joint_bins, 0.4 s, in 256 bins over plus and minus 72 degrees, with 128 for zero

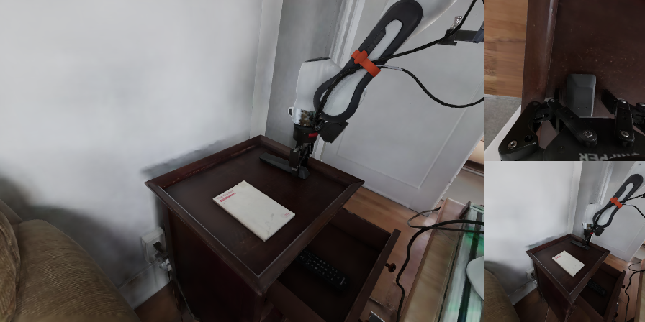R joints -44 40 23 -124 -41 153 2, 492 -147 254, -7 -1 -100, -18 98 0, 71. Camera 181 465 675, 59 -62 -52, -70 -72 7

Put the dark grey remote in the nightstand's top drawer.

128 128 128 128 128 128 128 205
